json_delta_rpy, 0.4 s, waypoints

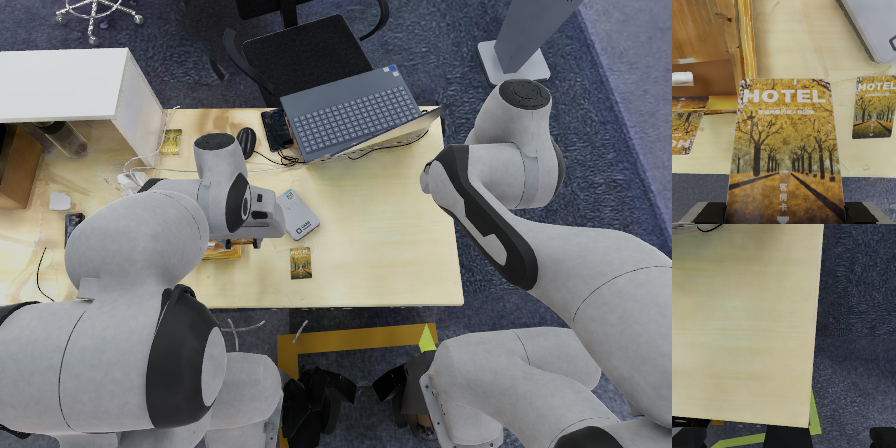R 330 -249 300, -2 1 -100, 1 -100 -1, 78. L 311 220 161, -32 3 -95, -5 -100 -1, 51. Camera -45 35 1057, 40 -3 -92, -8 -100 0

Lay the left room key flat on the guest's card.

{"left": {"position": {"x": -23.6, "y": -110.4, "z": -75.4}, "rotation": {"roll": -1.3, "pitch": -12.6, "yaw": 3.1}, "grip": 0.60}}
